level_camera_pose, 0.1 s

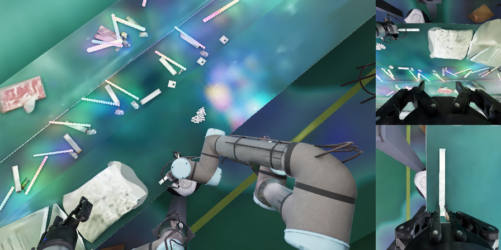R -18 1044 -78, 3 100 1, -65 1 76, 15. L -359 623 -187, -31 87 37, -78 -1 -62, 88. Camera 1059, 0 99 12, 100 0 0
R495761230503600501435501576015 L410656203469587537422499438088

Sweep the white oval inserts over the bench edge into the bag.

R494761231502600501435500576000
